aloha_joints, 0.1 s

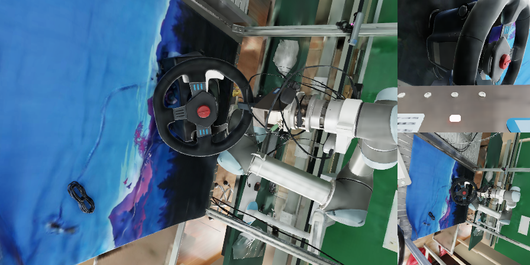R joints -32 -111 103 -81 -89 -149, -74 -335 237, 1 0 -100, 46 -89 0, 31. Camera -45 -990 577, 10 81 -58, -18 59 79
[-0.553, -1.935, 1.797, -1.410, -1.552, -2.603, 0.28]

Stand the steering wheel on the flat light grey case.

[-0.553, -1.934, 1.791, -1.405, -1.552, -2.603, 0.00]
